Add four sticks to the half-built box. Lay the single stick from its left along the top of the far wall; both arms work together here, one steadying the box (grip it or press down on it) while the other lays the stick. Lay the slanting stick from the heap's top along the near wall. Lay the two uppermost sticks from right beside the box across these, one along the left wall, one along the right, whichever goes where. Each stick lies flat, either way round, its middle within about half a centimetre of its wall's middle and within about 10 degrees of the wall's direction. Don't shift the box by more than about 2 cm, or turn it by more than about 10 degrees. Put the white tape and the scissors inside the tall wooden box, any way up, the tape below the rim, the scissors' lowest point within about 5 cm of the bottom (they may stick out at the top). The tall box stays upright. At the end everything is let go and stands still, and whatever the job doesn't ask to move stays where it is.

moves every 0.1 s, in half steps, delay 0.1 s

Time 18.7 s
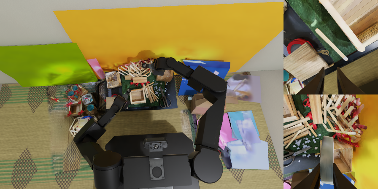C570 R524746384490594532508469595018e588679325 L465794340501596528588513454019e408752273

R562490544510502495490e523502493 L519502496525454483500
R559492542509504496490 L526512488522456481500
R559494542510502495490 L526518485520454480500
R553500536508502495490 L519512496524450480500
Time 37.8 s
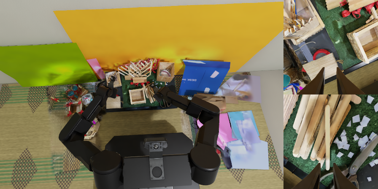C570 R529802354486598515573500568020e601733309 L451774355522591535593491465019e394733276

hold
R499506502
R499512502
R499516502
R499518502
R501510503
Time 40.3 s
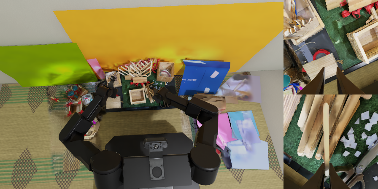C570 R527801351487598512573501569007e600733309 L451774355522591535593491465019e394733276

R487418494506480499500
R477454488505472496500
R467480489505466496500
R468498487503464495500e477470526
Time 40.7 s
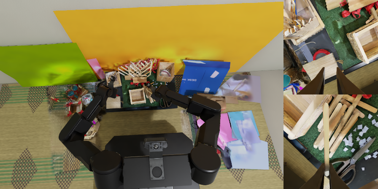C570 R523788350486598513562498579007e600727312 L451774355522591535593491465019e394733276

R459498491504462493500e466466531
R460492496504464493500
R462496497504466493500
R465500495504466493500
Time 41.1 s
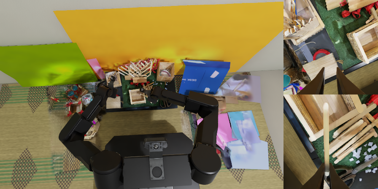C570 R515788346487598511537494593007e595722317 L451774355522591535593491465019e394733276

R464500496506466494500
R463496498506466494500
R463496498505466492500e455468523
R463498498505466492500e452468524
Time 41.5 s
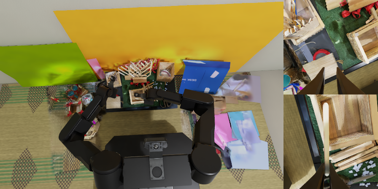C570 R507788343487599510512491599007e587719320 L451774355522591535593491465019e394733276

R465500499504466493500
R481502504505480496500
R496514510504494498500
R503520511
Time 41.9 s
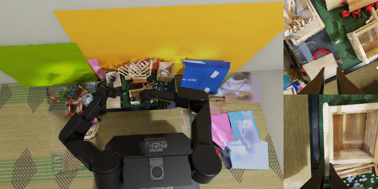C570 R501789341488599511492488599007e579716324 L451774355522591535593491465019e394733276

R504524509499498497500
R498520506
R498516506501498498500
R501514506
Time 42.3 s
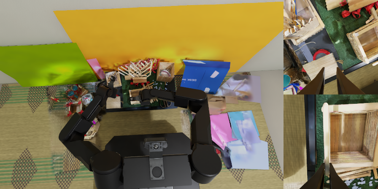C570 R500791343489599512490487599007e578716324 L451774355522591535593491465019e394733276

R503516502
R503520502
R503520499
R504514498
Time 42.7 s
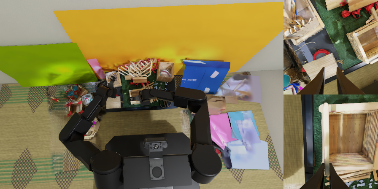C570 R500793344489599512490487599007e577717324 L451774355522591535593491465019e394733276

R503508499
R503506499
R503506499
R503506499
R501504498
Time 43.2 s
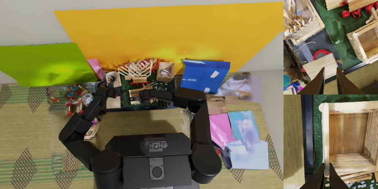C570 R500794344489599512490487599007e577717324 L451774355522591535593491465019e394733276

hold
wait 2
R502506501
R503512502
R503512502
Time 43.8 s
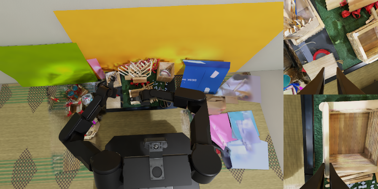C570 R501795344489599512490487599007e577717324 L451774355522591535593491465019e394733276

R502506501
hold
hold
hold
R500498500500498500512
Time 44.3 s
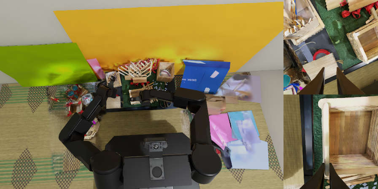C570 R501796344489599512490487599007e577718323 L451774355522591535593491465019e394733276

R500498500500498500512
R501498503502500501510
hold
hold
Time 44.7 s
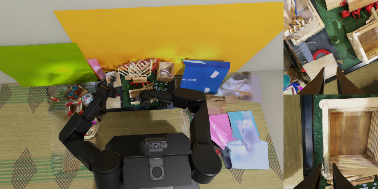C570 R501796344489599512489487599018e577718323 L451774355522591535593491465019e394733276

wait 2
R499480497
R500460496
R509452489502510508500
R521444501509522515500
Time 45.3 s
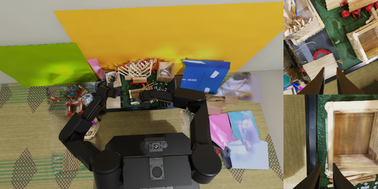C570 R500794342489599512490487599018e578718323 L451774355522591535593491465019e393732276

R546470503508530517500 Le494486506
R549494500510530518500 Le494484506
R542508493509530520505 L523502512495492504500
R540512485505528518505 L555510525489484503500
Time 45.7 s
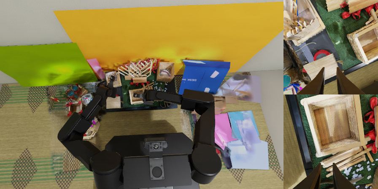C570 R506787346481595524514478597019e589719320 L449773356520591536594492468019e394731277

R527504491504516512500 L571508523492494497500
R528500496506518513500e541528469 L573510527493492496500
R531500503509526515500 L550516529489480503500
R533508492503518511500 L540514527492486502500e538486552
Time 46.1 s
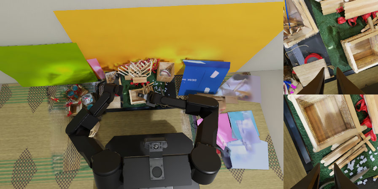C570 R511788346476591533532475592022e597725315 L459774360516593532597491478019e402734286

R535508494504520509500 L567510525494492498496e549484561
R535498505509528515500 L556512528490484505500
R528502496504518512500 L543512525492486502500
R536510492504518512505 L564512526491490499500
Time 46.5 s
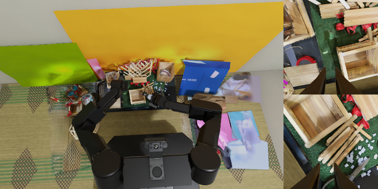C570 R516789346474588540547475584022e603730309 L469775365512595528599490489015e411732296

R536502504511528516505 L558518527489482503500e566480556
R534504495504520509500 L538512529492486505500e549470550
R533510492504518509500 L553506529492490505500
R536500504509526515500 L554514531491480504500
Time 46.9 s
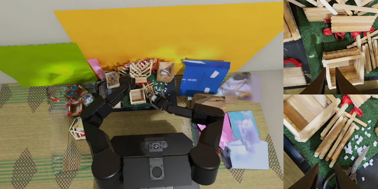C570 R521791346474583549561476575026e607735303 L479776369510597524600490499015e422730305

R533502500505520510500 L543518522491486504500
R538510493504520509500e524528458 L554512522491488504500e569474541
R537500505509526515500e522534454 L551512532491480504500e578464545
R531506496504520512500 L531506534496484507500
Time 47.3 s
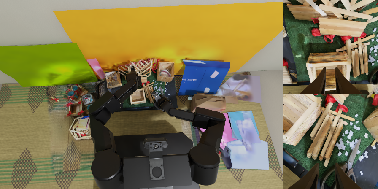C570 R526790348474577558575478563026e610739298 L488778373507598518599491511015e434728311

R538510496505520510505 L551516520493490503500
R539498506509528515505 L550536518490486505500
R535502501504520509500 L533532516492486505500
R533508497505520510500 L537536509496492502500
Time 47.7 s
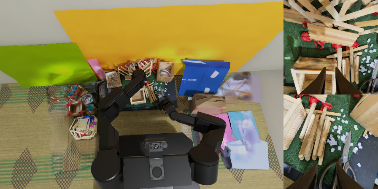C570 R532792348477573565586483549029e612745291 L497782378504599514598494520015e447725316

R542500505512528515500 L531550508497492501500e556502505
R548512499508532517500 L517572503493490503500e554510501
R544516497507530516500 L513566501497498505500
R529510499504520509500 L506546499
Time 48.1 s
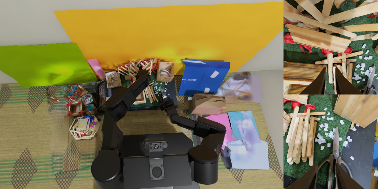C570 R539793349483565574595490531029e613750285 L503788381503599515597493523015e457725317

R516522501501510506505 L495544490493494503500
R510526504501506506505 L495534492496496502500
R512538500496506502500 L504528493
R506534499497504501500 L511526490
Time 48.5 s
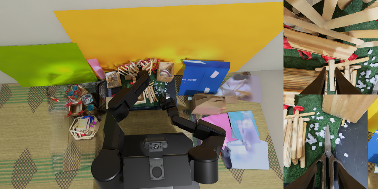C570 R543795350486562577597493523033e614753280 L502793382501599514597495523015e460726317

R503526502499504502500 L509526489
R503524502 L506524490
R503520499496504502500 L505522489
R503518499 L504522490
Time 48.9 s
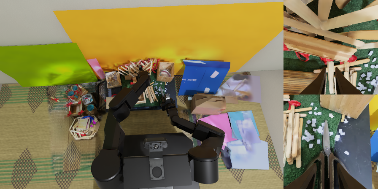C570 R543799350487562577597493522033e613754279 L502795382501599514597496523015e461727317

R500518500 L506526490
R501522498 L506528490
R501518498 L507524488
R501512498 L507518488
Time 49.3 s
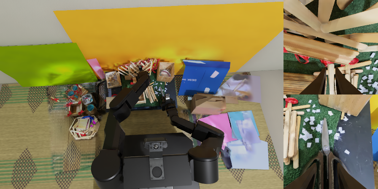C570 R544801351487562577598493521033e612755278 L502796383501599514597496523015e462727317

R500506500 L507516488
R498506499 L507514488
R499506497 L506512490
R498504499 L503508495
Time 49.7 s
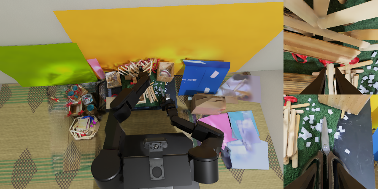C570 R544802351487562577598494521033e612755278 L503798382502599513597495523015e463728316

R499504497
hold
hold
hold
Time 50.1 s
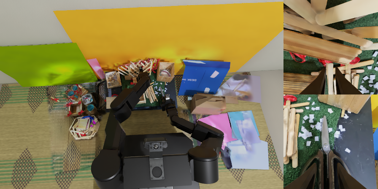C570 R544802350487563577598494521033e612756278 L503798381502599513597495524015e463728316

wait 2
R499506502 L500506500
R499512502 L501512498
R502516501 L501518498
R503516499 L502520497
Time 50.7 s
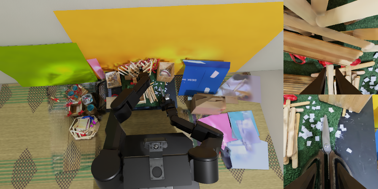C570 R543804351487563577598495521033e611756278 L503800382501599514597496524015e464728316

R502516501 L500518496
R501514503499500502500 L499516497
R502510501 L498510499
R504504500 L500506500
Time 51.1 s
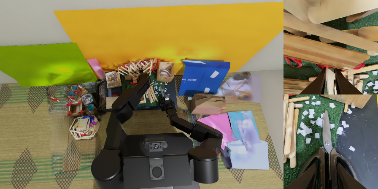C570 R543806351486563576598495521033e611757277 L503803381501599513597496523015e465729316

hold
hold
hold
hold
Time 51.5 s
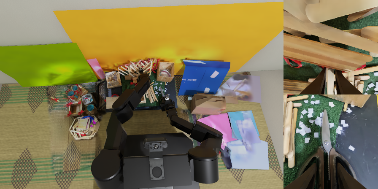C570 R543807351487563576598495521033e611757277 L504803381501599513597496524015e466729316

R502500501500500500485 L500498500498498499494
R502500501500500500485 L500498500500500500494
R502500501500500500491
R502500501500500500493
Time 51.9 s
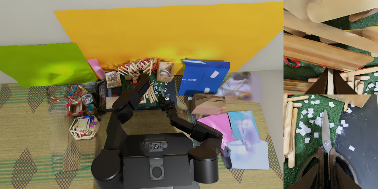C570 R543807351486563576598496521026e611757277 L504803381501599513597496524008e466729316

R502500501500500500493
R502500501500500500493
hold
hold
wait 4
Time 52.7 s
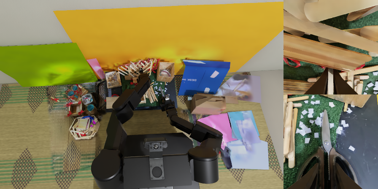C570 R543807351486563576598496521026e611757277 L504803381502599513597495524008e466729316

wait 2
R502472497500502500490 L501484498
R500442493500504500490 L500468496
R490400489506508502490 L512440500
R490372489510512504490 L513420501
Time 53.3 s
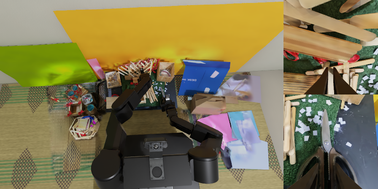C570 R545804348491566574599495516026e611756278 L506800379502599511597495525008e464729316

R481354493510512506490 L489410495504504500500
R480352494512512507490 L462400493510506499500
R480380502506508506490e486470553 L426438489509506501500
R481404512500504504490e485472547 L419474482506508502500
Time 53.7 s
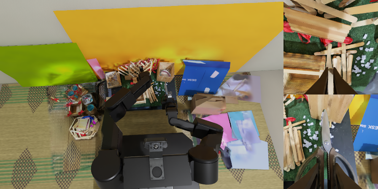C570 R545781347501565576600496503026e610751286 L502786375503599511597495524008e454726317

R489418517495508504490 L429492474503508502500
R483430520501504506490 L458492481504506500500
R479442534497496505490 L455502474
R487464539483498504490e489468536 L445506468500506500500e435492480
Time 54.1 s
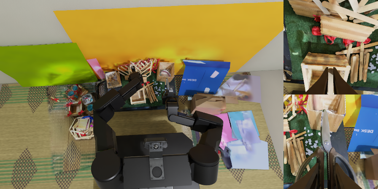C570 R545768350504569572600496498026e609744295 L489782373503599514598494521008e437725314

R495458553482500503490e489458543 L430502465500506500500e421486476
R496456552493502503490 L431498482
R498456556490502501490 L460514492
R493466552478500501490 L488530493502504501500
